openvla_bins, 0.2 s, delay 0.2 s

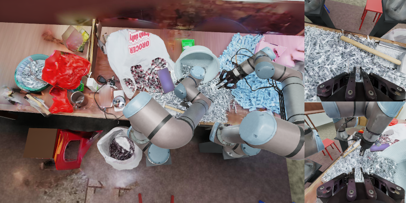R 412 -97 1110, -58 48 66, -44 -87 24, 20. L 227 -14 1226, -5 46 89, -99 9 -10, 14. Camera 1208, 0 -27 -96

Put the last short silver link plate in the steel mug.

128 128 128 128 128 128 58 128 128 129 128 128 128 42
